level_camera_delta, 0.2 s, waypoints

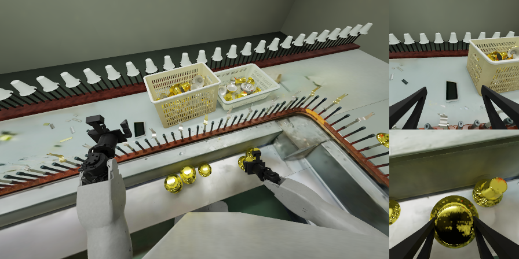R 343 773 231, -8 76 64, 99 2 10, 59. L -348 435 297, -23 26 94, 97 0 24, 89. Base. Head 0 58. Camera 944, 0 85 53, 100 0 0

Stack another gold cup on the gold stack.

R515498524500501499476 L500500500500500500499 B500500500
